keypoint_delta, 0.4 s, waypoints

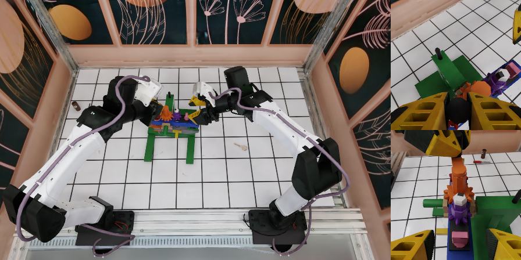R -7 708 478, -90 42 5, 6 0 100, 46. L -122 684 483, 47 62 63, 79 2 -61, 16. Camera 967, 1 87 49, 100 -1 0

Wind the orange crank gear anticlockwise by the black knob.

R500500500500500496500500504 L510499483491504502517505483
